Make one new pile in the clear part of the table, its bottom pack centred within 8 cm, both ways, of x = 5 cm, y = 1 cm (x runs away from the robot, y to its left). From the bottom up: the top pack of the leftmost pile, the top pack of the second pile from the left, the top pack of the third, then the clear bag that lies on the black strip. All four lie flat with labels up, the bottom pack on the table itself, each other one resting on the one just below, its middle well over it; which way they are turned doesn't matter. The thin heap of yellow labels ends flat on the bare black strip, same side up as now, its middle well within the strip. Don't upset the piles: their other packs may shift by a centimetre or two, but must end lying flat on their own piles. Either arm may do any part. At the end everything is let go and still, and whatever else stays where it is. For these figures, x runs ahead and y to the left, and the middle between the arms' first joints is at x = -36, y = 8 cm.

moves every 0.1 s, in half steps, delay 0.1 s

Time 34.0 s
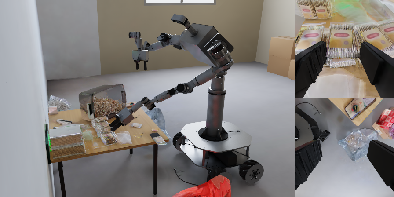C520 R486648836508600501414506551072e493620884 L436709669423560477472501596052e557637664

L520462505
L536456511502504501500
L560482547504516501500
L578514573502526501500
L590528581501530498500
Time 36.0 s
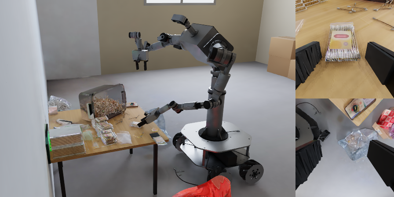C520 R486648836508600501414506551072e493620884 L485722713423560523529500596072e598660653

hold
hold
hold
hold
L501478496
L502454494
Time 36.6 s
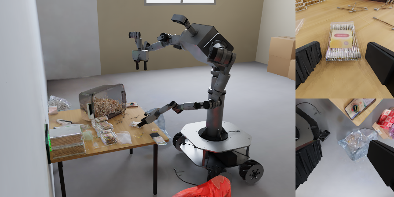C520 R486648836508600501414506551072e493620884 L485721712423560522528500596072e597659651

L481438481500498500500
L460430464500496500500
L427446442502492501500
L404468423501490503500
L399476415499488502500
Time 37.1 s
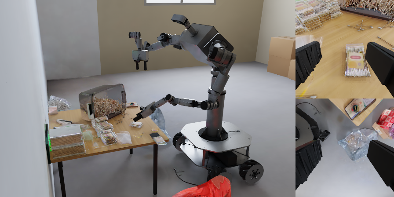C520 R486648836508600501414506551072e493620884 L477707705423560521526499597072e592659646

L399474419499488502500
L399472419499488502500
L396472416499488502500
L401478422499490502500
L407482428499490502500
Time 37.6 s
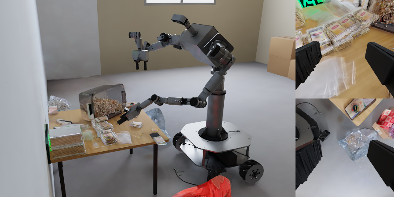C520 R486648836508600501414506551072e493620884 L447702681420559511514500599072e573651642

L421500453500492500500e442464526
L434516476e447462542
L460514492
L484506498
L494502500
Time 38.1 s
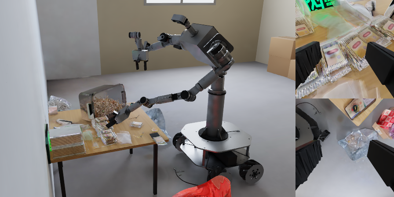C520 R486648836508600501414506551072e493620884 L431703672420559507510501600072e559642648

hold
hold
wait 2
L482512498
L465524498
L485530495
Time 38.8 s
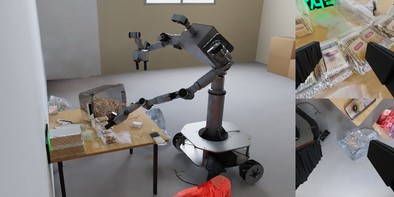C520 R486648836508600501414506551072e493620884 L428706671420559507509500600072e557640650

L504524501
L513516498
L515504493
L518502498
L518504496
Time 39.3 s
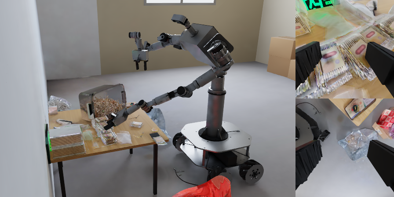C520 R486648836508600501414506551072e493620884 L428707672419558508509500600072e555638652

L514500497
L509496499
L504480501
L501466498
L498474518495502502500
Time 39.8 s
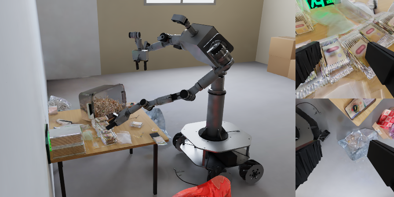C520 R486648836508600501414506551072e493620884 L431707671420559507509500600072e559641648

L493488536486504503500
L493494549480504501500
L494494553478504503500
L495494538489502502500
L498498518
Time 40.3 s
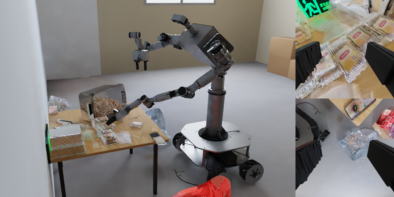C520 R486648836508600501414506551072e493620884 L430703681419558501512514598072e557639656

L498500506
hold
hold
hold
L499506504500502500500
L497514509500506500500
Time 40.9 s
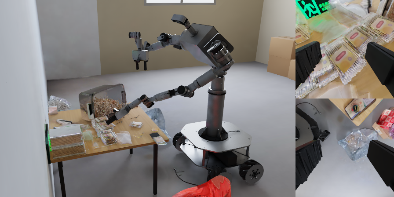C520 R486648836508600501414506551072e493620884 L430704682419558501512515598072e556637658

L494516504
L492514497
L495514496
L499514497
L511508487502484501500
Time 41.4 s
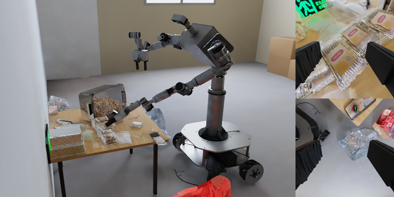C520 R486648836508600501414506551072e493620884 L429708682419558503514514598072e553634662

L523502476504470499500
L528504482509468499500
L530508481511468500500
L524506487512474502495
L518506496512478502495
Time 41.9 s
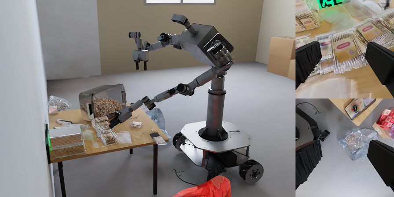C520 R486648836508600501414506551072e493620884 L434708677420558485487508599070e556636664

L509504499506488500494
L501500504502500501494
L500500500500500500495
hold
hold
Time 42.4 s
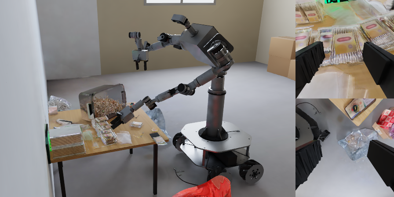C520 R486648836508600501414506551072e493620884 L436709677421558482480503598062e557637666

hold
hold
L499500504500500500495
L498500506500500500495
L499498504500500500494
L499500502500500500494
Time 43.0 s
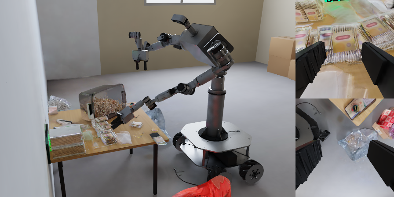C520 R486648836508600501414506551072e493620884 L436710677421559481479503598055e557636667

L500502500500500500494
L500500500500500500494
L500500500500500500494
L500500500500500500495
L506488496500500500495
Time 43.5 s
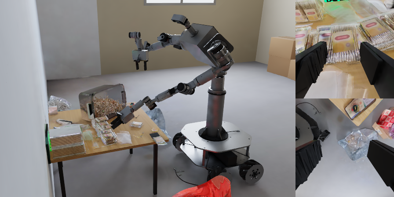C520 R486648836508600501414506551072e493620884 L436710677421559481479503598051e557637666

L512478491500500500507
L528466506502504501500
L542458513500508500500
L569486544502520501500
L591512577502534501500
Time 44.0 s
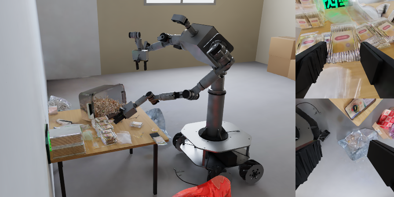C520 R486648836508600501414506551072e493620884 L443700680419558486486504599051e566646657

L601522579501536498500
L603524580501536498500
L603524580501536498500
L603522580500536500500
L586530567500532500500
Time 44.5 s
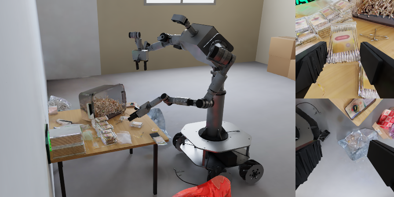C520 R486648836508600501414506551072e493620884 L466705699420558511516503599051e585657649

L570536553499528497500
L544546531498516499500
L521554512
L509538505
L504520501
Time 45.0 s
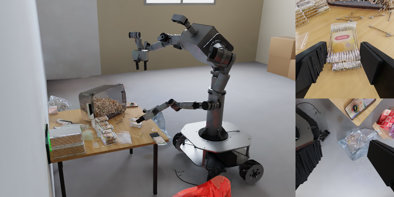C520 R486648836508600501414506551072e493620884 L482715712423558527536504593051e594659646

L500508500501500498521
L501502498501500498521
L500500500500500500505
hold
hold
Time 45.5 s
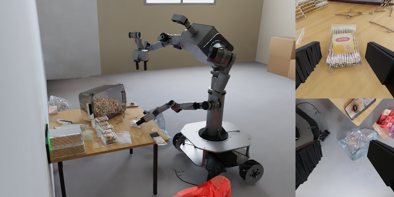C520 R486648836508600501414506551072e493620884 L483718712424559527536503593072e595659646

hold
L501482498
L501462496
L509446482498506499500
L517438470497512497500
L535468443494528494500
L551496416491542490500
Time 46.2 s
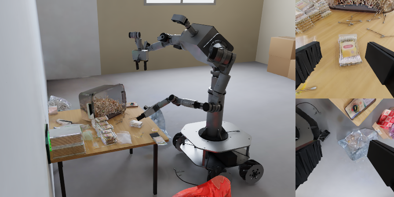C520 R486648836508600501414506551072e493620884 L486706707428561532544504590072e593656634

L555510401488542487500
L555514399488544487500
L554510398487544489500
L551508399487542489500e461384390
L553510394488542487500
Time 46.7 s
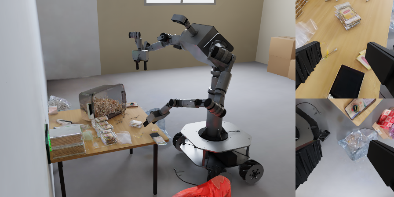C520 R486648836508600501414506551072e493620884 L502710683454573551578505563072e586636596

L547508404487540489500
L522502438491524495500
L520504445494522494500
L520504462496520494500
L520506450494522494500
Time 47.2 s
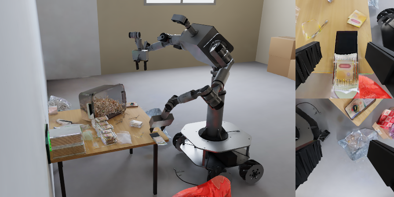C520 R486648836508600501414506551072e493620884 L514712664478580556594501535072e578615583

L526528452495520496500e509506499
L512542462499504497500
L512534483
L506516496
L502506501
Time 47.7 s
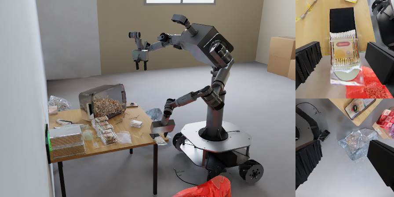C520 R486648836508600501414506551072e493620884 L518719655486582555597499525072e579616583

L500502500
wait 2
L495508515500488500500
L492516529500478500500
L499518521500488500500
L504518506
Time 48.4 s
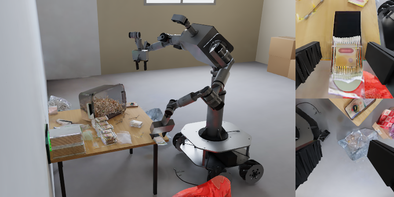C520 R486648836508600501414506551072e493620884 L516721659480582554594500535072e578617584

L502516501
L500516500
L500512500500500500495
L500506500502500501495
L501504498500500500494
